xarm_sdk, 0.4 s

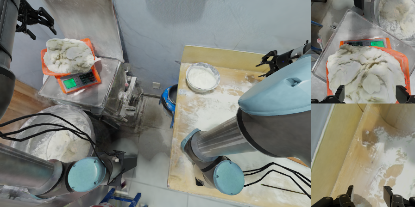R 509 -550 201, 32 9 -94, -91 -24 -34, 54. L 575 531 360, 0 0 -100, -34 94 0, 88. Camera 72 -2 767, 38 2 -92, 2 -100 -2
right.set_servo_cartesian([508.9, -550.3, 201.3, -160.2, 0.3, -75.0])
right.set_gripper_position(527)
left.set_servo_cartesian([575.2, 530.7, 359.8, 180.0, 0.0, -160.3])
left.set_gripper_position(849)

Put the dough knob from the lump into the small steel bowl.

right.set_gripper_position(524)
left.set_servo_cartesian([577.0, 536.5, 346.3, 180.0, -0.1, -160.3])
left.set_gripper_position(749)
